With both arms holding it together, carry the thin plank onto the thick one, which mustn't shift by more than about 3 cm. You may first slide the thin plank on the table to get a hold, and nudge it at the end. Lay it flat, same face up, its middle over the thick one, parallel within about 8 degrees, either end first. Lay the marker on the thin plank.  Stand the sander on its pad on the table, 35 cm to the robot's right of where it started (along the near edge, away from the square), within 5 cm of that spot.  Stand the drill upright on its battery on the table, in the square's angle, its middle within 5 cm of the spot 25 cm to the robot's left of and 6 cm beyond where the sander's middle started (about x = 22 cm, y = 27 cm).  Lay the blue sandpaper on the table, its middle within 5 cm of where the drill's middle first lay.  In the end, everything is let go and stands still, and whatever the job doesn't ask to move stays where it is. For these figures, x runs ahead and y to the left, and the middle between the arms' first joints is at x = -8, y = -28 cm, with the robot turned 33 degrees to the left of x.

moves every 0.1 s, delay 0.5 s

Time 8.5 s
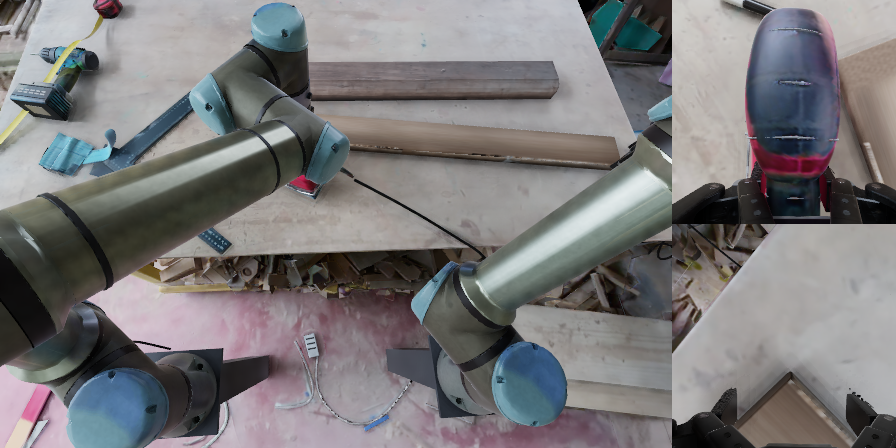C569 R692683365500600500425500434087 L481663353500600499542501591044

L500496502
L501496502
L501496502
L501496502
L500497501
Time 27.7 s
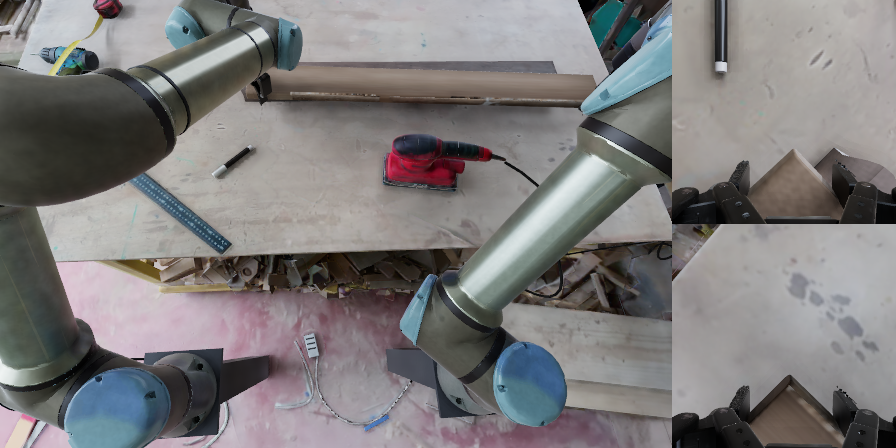C569 R673674405500600499427500432070 L449674406499600500428499569070

R488499517 L499500510
R488500517 L498499510500499499500
R488500517 L498499510
R490500514 L500499507
R490499514 L500499507
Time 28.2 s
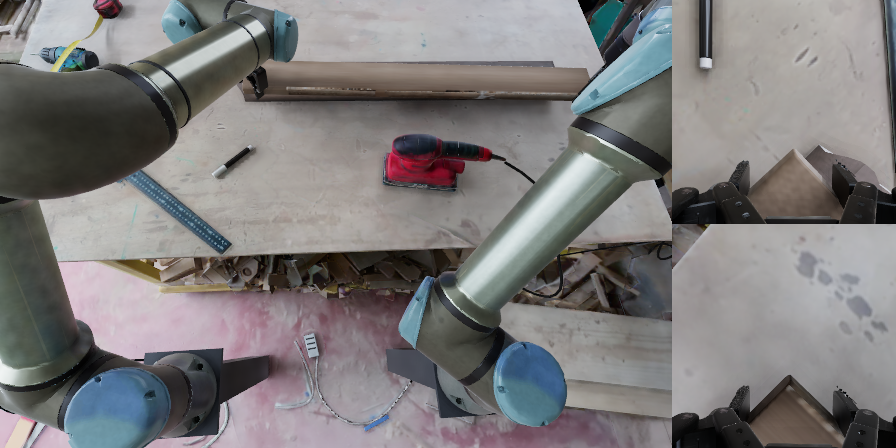C569 R671674410501600500427501431070 L447674410499600500427500568070

R489500514 L499499508
R488500517 L498499510500499499500
R488500515 L499500509
R489499514 L500500508
R490499513500499501500 L500499507
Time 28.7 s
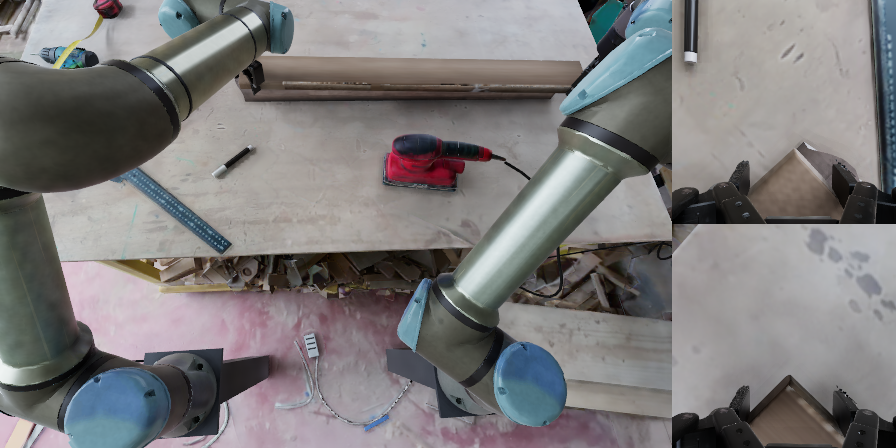C569 R668674416501600500428500430070 L445674413499600500426500567070

R490499512 L501499506
R491500512 L501499506
R491500510 L501500505500500499500
R491500510 L502499505
R492499508 L502499504
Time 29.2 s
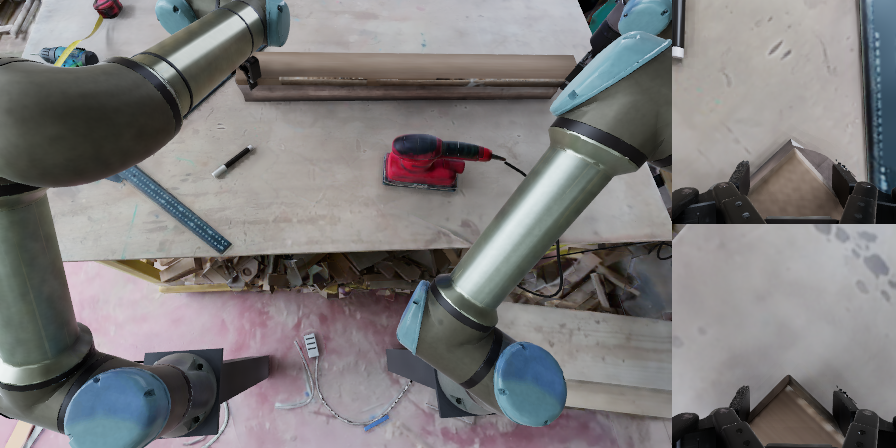C569 R666674422500600500428500430070 L442674417499600499425500566070

R492500508500499500500 L502500504
R492501507 L503501503501500499500
R492501507 L503501503
R493501506 L503501503
R493501506 L503500503
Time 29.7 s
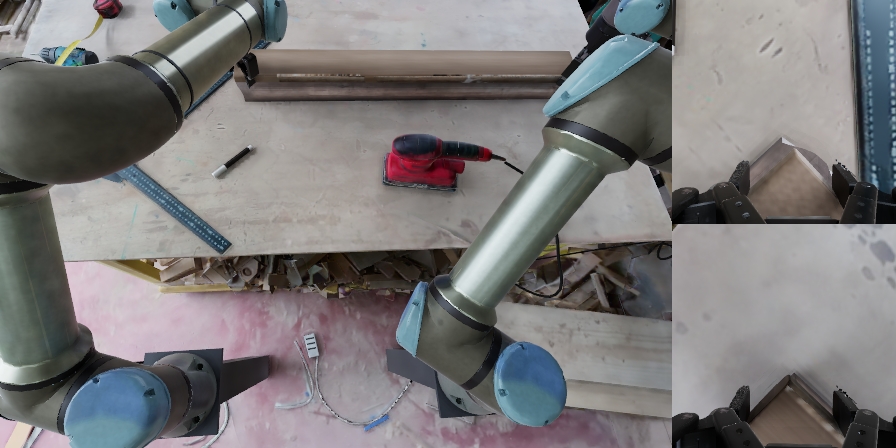C569 R664674426500600500429500430070 L440674419499600499425500566070

R493501505 L503500503
R494501505 L504500503
R494501504 L504502502
R494502503 L504502501
R494501503 L504502501
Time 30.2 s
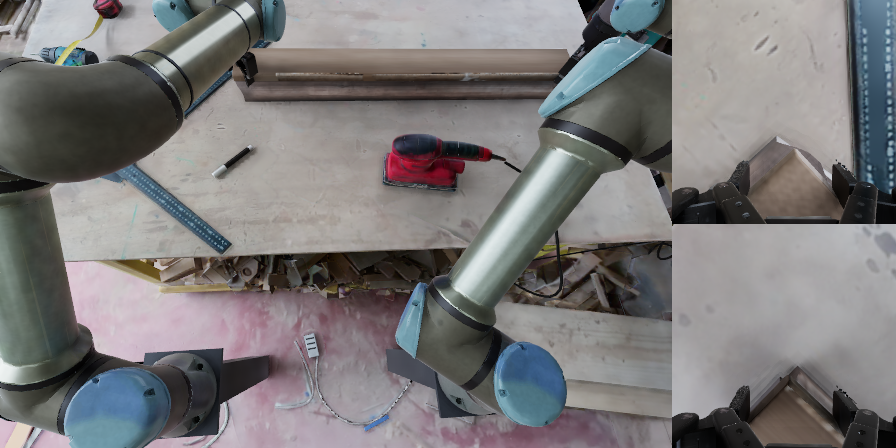C569 R663675428501600499429500430070 L439675420500600500424500565070

R494502503 L504502501
R494503503 L504503501
R494503503 L504503501
R494503503 L504502501
R494502503 L504502501
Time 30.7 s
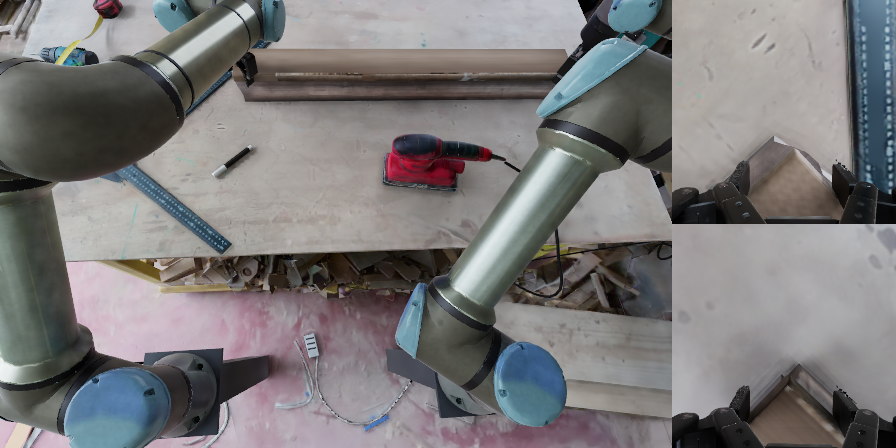C569 R663675428501600499429500430070 L439675421500600500424500565070

R494503502 L504503501
R494503503 L504503501
R494503503 L504503501
R494502503 L504501500
R494500503 L505501500
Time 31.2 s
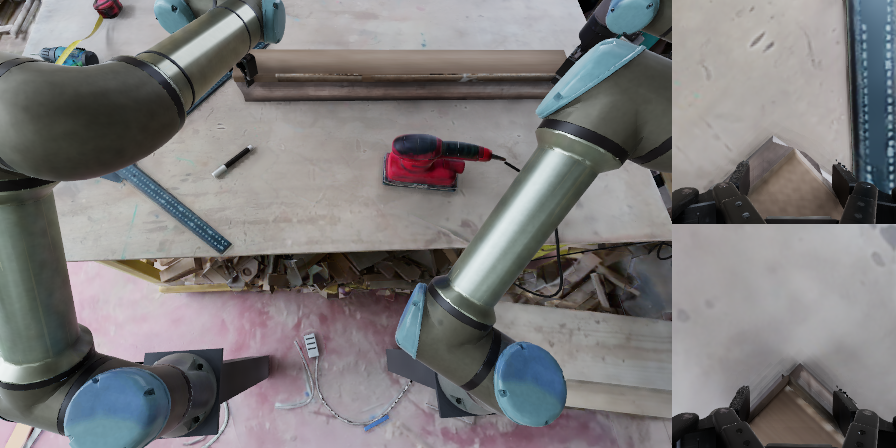C569 R663677429501600499429500430070 L439676421500600500424500565070

R494499502 L505500500
R495499502 L505499501
R495499502 L505499501
R495499502 L505499501
R495499502 L505499501
